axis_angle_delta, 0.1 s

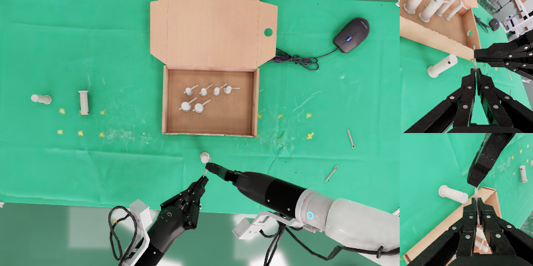R 343 -17 109, 16 67 -72, 26 68 69, 3. L 309 1 104, 73 -58 -36, -17 -67 73, 3. Camera 455 -1 871, -4 1 -100, 1 -100 -1

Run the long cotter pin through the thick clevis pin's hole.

right position: 0.0 0.0 0.0; rotation: -0.24 0.83 -0.51 0.1; gripper: 0.0
left position: 0.2 0.0 0.1; rotation: 0.05 -0.94 0.33 0.2; gripper: 0.0
